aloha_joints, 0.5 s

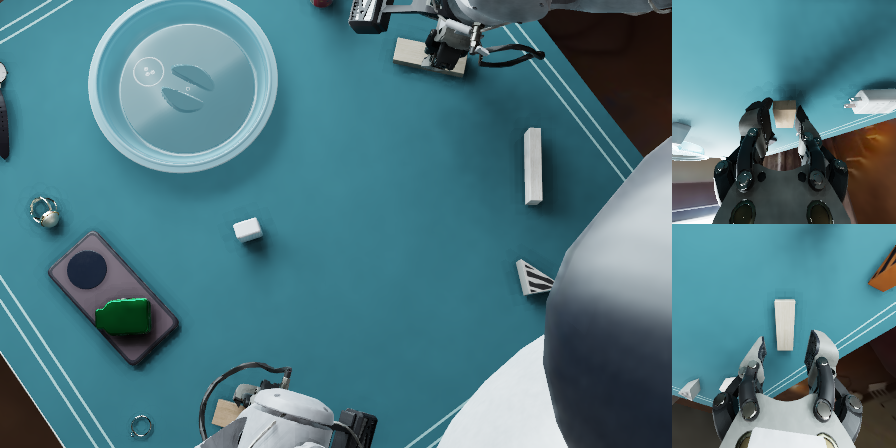R joints -23 -44 -2 -83 -21 2 52, 434 -224 55, 16 14 -98, 67 -75 1, 56. L joints 36 -42 19 -116 91 -46 -58, 198 217 25, 16 13 -98, -62 78 0, 29. Camera 197 97 1015, 13 -10 -99, -59 -81 0
[0.633, -0.727, 0.327, -2.017, 1.581, -0.810, -1.020, 0.24, -0.393, -0.764, -0.037, -1.449, -0.368, 0.035, 0.911, 0.47]

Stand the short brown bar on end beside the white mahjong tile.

[0.539, -0.620, 0.156, -1.923, 1.183, -0.687, -0.713, 0.00, -0.393, -0.764, -0.037, -1.449, -0.368, 0.035, 0.911, 0.47]
